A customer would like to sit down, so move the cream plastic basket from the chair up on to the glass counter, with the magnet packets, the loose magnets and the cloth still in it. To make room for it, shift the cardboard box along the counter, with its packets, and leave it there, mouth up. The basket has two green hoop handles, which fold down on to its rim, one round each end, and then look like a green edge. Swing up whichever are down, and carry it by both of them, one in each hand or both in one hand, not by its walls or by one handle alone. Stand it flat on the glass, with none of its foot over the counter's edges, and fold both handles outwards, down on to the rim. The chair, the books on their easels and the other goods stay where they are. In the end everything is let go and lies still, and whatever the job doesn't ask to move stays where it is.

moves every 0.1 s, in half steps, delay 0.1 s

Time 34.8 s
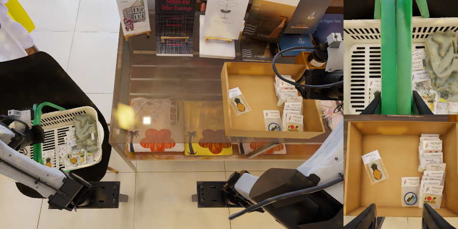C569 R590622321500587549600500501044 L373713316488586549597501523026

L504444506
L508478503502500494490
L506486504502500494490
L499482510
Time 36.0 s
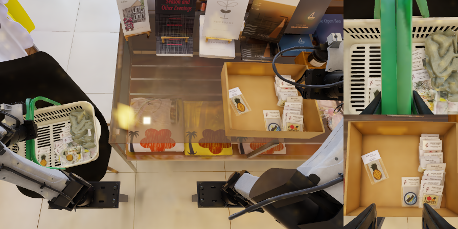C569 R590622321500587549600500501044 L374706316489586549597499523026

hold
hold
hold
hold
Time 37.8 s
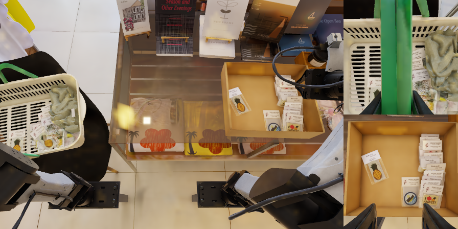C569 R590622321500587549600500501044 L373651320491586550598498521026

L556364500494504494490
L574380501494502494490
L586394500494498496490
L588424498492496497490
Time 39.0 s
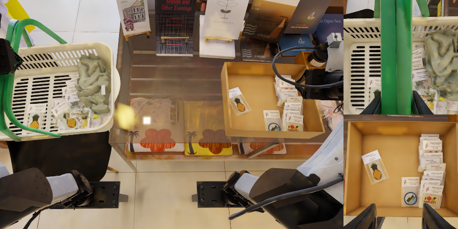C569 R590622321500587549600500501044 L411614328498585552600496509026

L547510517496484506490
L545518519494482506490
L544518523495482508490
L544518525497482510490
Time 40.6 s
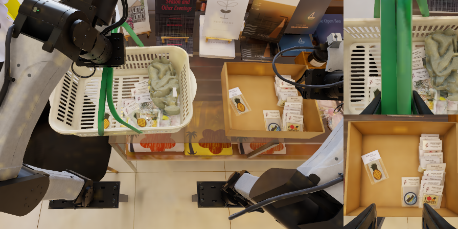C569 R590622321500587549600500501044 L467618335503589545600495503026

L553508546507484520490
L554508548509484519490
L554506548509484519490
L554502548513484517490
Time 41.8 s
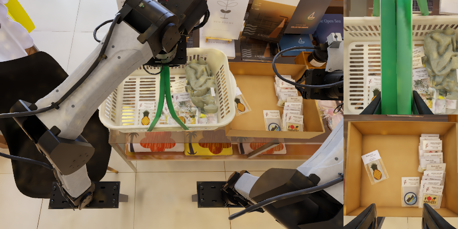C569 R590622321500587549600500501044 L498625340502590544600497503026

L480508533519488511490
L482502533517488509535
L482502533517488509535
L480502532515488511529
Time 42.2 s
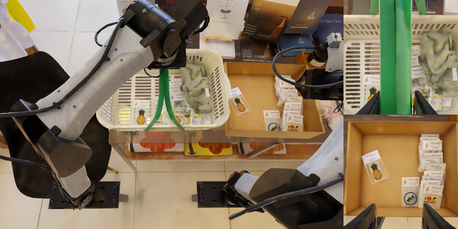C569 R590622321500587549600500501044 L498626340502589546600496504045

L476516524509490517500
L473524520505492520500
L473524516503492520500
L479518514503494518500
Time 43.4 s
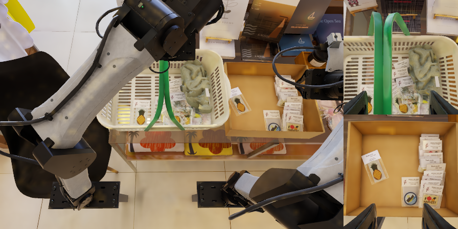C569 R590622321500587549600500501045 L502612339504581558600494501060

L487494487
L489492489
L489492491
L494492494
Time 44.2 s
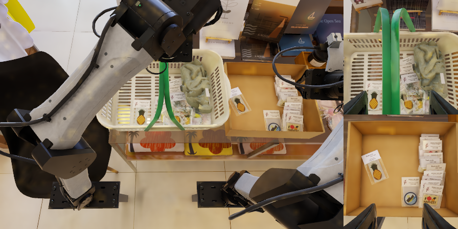C569 R590622321500587549600500501045 L500612338501582557600497502060

hold
L494484476506500494500
L486468451511498487500
L481478427511498487500
L486490421511498487500
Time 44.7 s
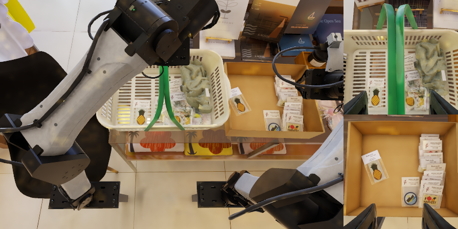C569 R590622321500587549600500501045 L498610333502582558600496502060

L493510428507496491500
L499526436506496494500
L501530436504494496500
L499528434506494494500
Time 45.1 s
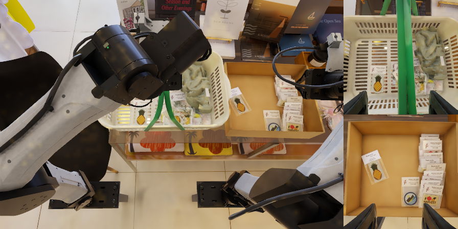C569 R590622321500587549600500501045 L494610319505580560600493501060

L495520430506494494500
L489524429506492494500
L487532431504492498500
L483544431500492502500
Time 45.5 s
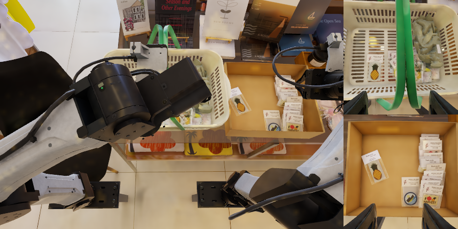C569 R590622321500587549600500501045 L495612306509578562599489500060

L481558435497494508500
L480568439495494510500
L478578449493494513500
L481584457493496513500
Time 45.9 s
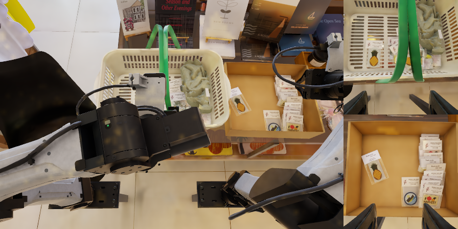C569 R590622321500587549600500501045 L494619295508579561599490500060

L482588479493498515500
L492590497495500512500
L498586522497500508500
L505580538496502504500
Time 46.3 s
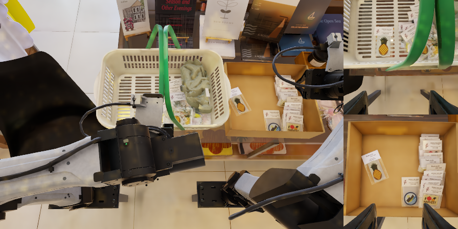C569 R590622321500587549600500501045 L491632292500581558600499501060

L502570550496502504500
L503564548494506502500
R477492494502502500500 L495528542492510505477
R453484487502504498500 L485498537492512505477
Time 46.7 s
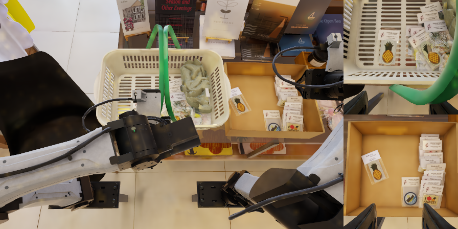C569 R589622321499587549600500501045 L488640300495581558600502506055

R433482485 L479466536492514503483
R428482479502508498500 L476442534492514499495
R448492480498510500500 L484442523492514499500
R448500480494512502500 L472464524484514501500
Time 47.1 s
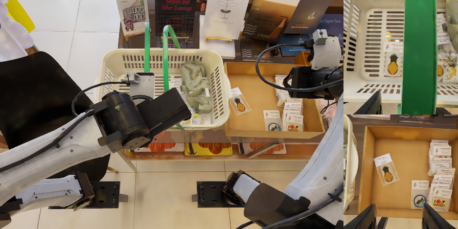C569 R578618320499585552600499504045 L484632309497581559600499506034

R442504478492514503500 L458488525474516504500
R430502475492512503500 L442502528470514502500
R428498471492514501500 L441506522470516500500
R432498471492516499500 L446520508472520498500
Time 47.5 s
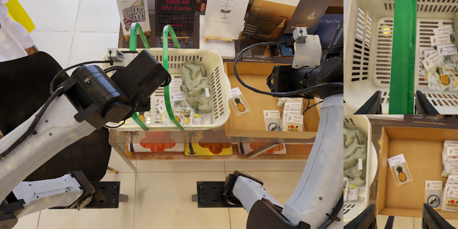C569 R567618320497586552600500505045 L475630316495585552600501508034

R434502473492518499500 L448528500474520496500
R438500474492520499500 L451542493473520494500
R442498476494522496500 L453562489472520496500
R444496478494522496500 L461580489472520496500
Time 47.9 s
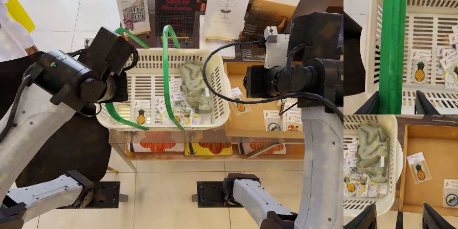C569 R551617318495587549600502507045 L462631319495590543600501509034

R446490480498522494500 L468584494473518494500
R447484486500522494500 L476582498479516491500
R445482490501522492500 L482580503483516489500
R445482494501522492500 L490576505489516489500
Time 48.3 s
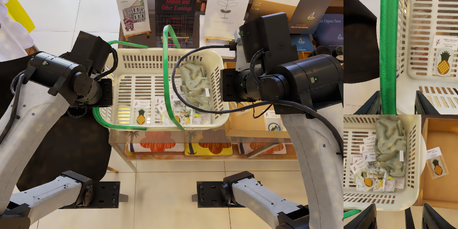C569 R537617315494588547600502508045 L452643317493595530600505508034

R447484494503522492500 L496570506493514488500
R448484496503522492500 L496570504495512490500
R448486496506520494500 L492574501495510490500
R446488500508520493500 L500554500497510490500
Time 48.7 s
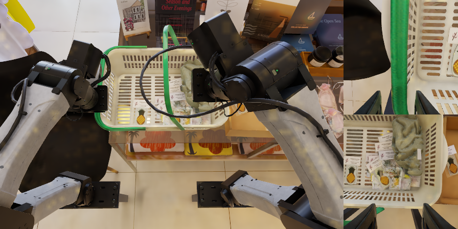C569 R522616314496589545600501507045 L448653316493597525600505506034

R446492502508518493500 L508534503499510490500
R444492504510516493500 L514492495501510492507
R444490506512514495500 L511462485501510492507
R468488506512514495500 L511460485501508492505
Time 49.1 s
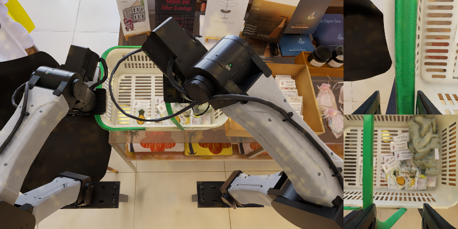C569 R507617313496589546600501506045 L446655317495597525600504505040

R479486510512512495500 L503440486508508493527
R483484509512512495500 L495436480508508493527
R475486510512508495500 L486428479508508493514
R480490507510508495500 L491438481506508494500
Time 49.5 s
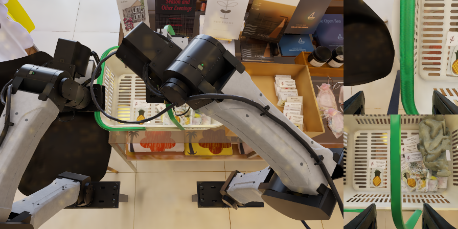C569 R501616313495588547600503505045 L445645316495595532600503505066

R499490508510508493500 L493450480504508496532
R511488509510508493500 L496464478502510494532
R515486509510508493500 L495466480502510494517
R515486509508506493500 L497468484504510494500
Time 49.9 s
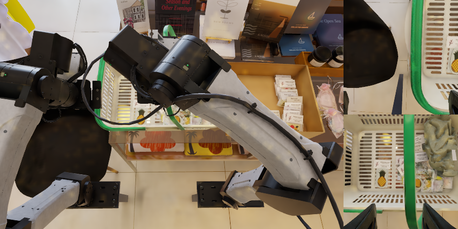C569 R497617313495588548600503504045 L441636315494593537600504506097

R515486509508506493500 L503474488502510494500
R515488507508506493500 L507482489501510492500
R515494507505506492500 L507486491499510492500
R510498503504504494500 L508486493501510492500
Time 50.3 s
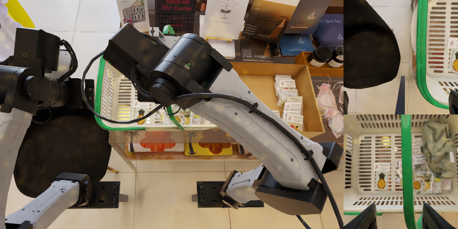C569 R498615314497587550600502502045 L439631313494592539600504506098

R506498502 L510482493501510492500
L512482495503510492500
L512486495501510492500
L514494497501510492500
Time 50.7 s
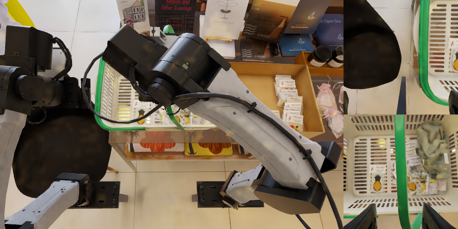C569 R499615314500586551600499501045 L438628313494591540600504506098

L516498497499510492500
L516500499499508492500
L516500499499508490500
L516500499501508490500
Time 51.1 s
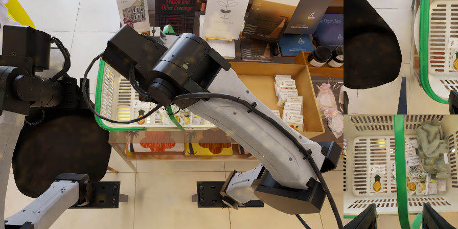C569 R499615314500586551600500501045 L438628312494591540600504506098

L514500499501508492500
L510498499502506494500
L506500502
L502502502
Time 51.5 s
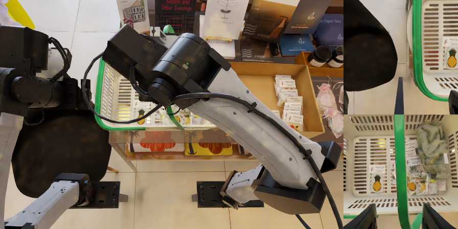C569 R499615314500586551600500501045 L439628312499591541600500502098

hold
hold
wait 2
R498512504504498506500
R497522508507498510500
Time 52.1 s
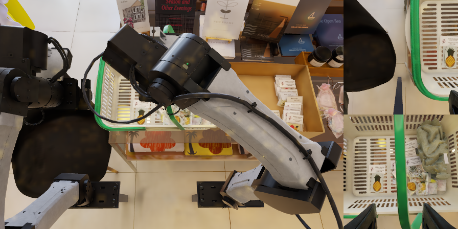C569 R499615314500586551600500501045 L440628312500591541600500502098

R496552506505498508500
R495568508505498508500
R509564507505496508493
R523552508505496508493
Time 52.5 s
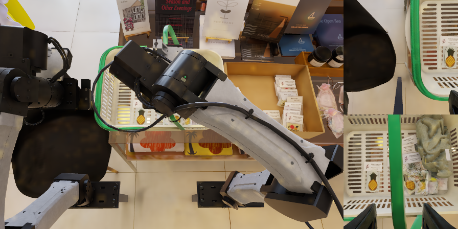C569 R501624313501587550600498501043 L440628312500591541600500502098

R543518507507496510491
R561494508507496510494
R571496507502494506500
R575508505498492502500
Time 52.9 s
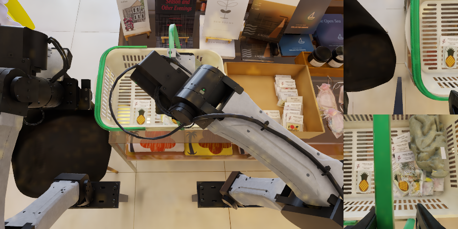C569 R509627313499586552600500501033 L440628312500591541600500502098

R573526507490490499500
R569534509484488499500
R565540511482488499500
R561544510480486501500
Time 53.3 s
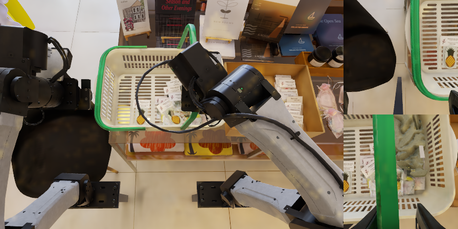C569 R523629315502588547600499498033 L440628312500591541600500502098

R555550508482486503500
R553554510482486505500
R547560511484486505500
R543564513484486507500
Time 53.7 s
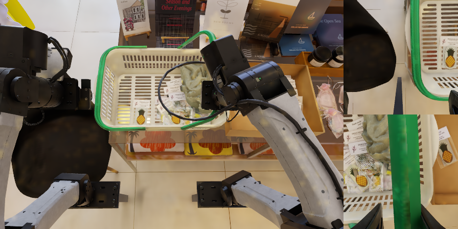C569 R536636316504593536600497497033 L440628312500591541600500502098

R535568512488486507500
R531572514488486507500
R523572512492488507500
R517568515497488508500
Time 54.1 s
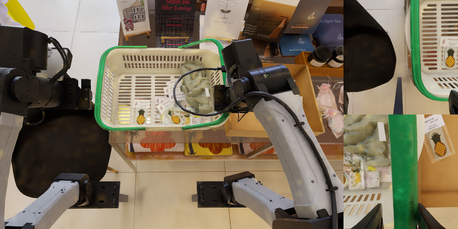C569 R544646316504596528600496498033 L440628312500591541600500502098

R517570511499490508500
R519572509499492508500
R513554507500494506500
R503532510502494506500
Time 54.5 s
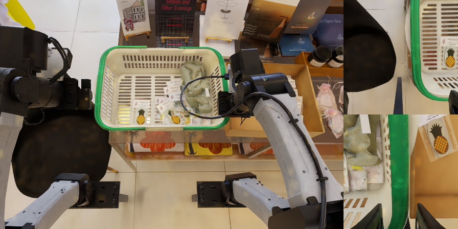C569 R549655315503597523600497499033 L440628312500591541600500502098

R494488502504492506507
R495460490504494506507
R509412487513494507531
R523374484523494506527
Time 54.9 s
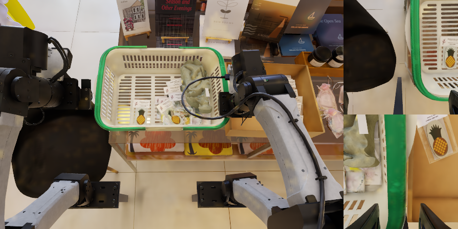C569 R549652316503597526600497501052 L440628312500591541600500502098

R542358477529496506540
R552364466527494506533
R534418465512492505519
R508468473502488504500
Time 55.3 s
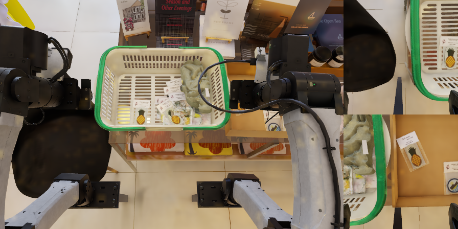C569 R558631315504591542600498496096 L440628312500591541600500502098

R487502481494486504500
R487506489496488506500
R488504495498490506500
R488502497500492506500
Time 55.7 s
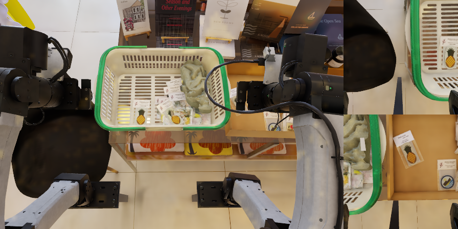C569 R559628313503591541600497499097 L440628312500591541600500502098

R490502499500494504500
R494502498
hold
hold
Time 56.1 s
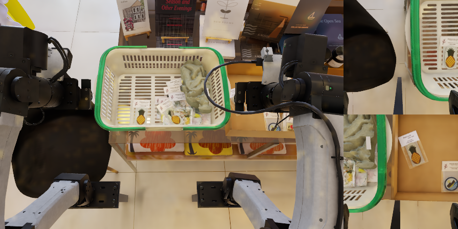C569 R557628313500591541600500502097 L440628312500591541600500502098

hold
hold
hold
R502504500
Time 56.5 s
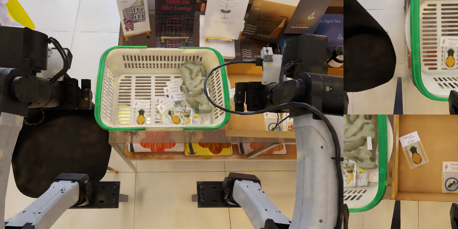C569 R557628313499591541600500502097 L440628312500591541600500502098

R502504500
R502504500
hold
hold
hold
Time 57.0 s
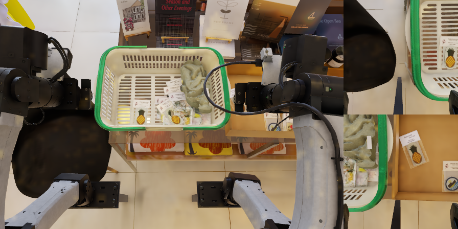C569 R557629313499591541600500502097 L440628312500591541600500502098

hold
hold
hold
hold
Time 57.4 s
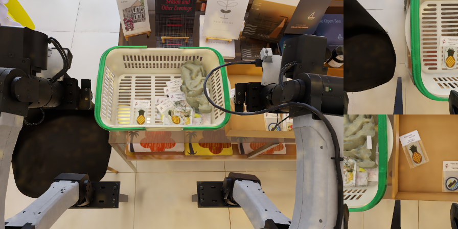C569 R557629313499591541600500502097 L440628312500591541600500502098

hold
hold
hold
hold
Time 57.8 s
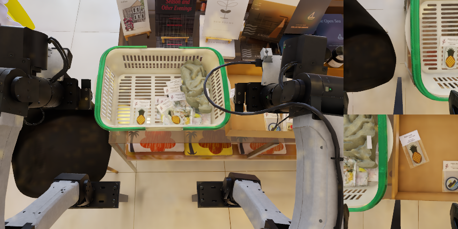C569 R557629313499591541600500502097 L440628312500591541600500502098

hold
hold
hold
hold
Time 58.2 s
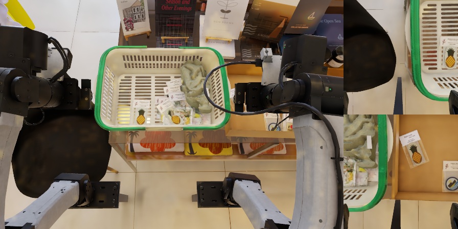C569 R557629313499591541600500502097 L440628312500591541600500502098

done
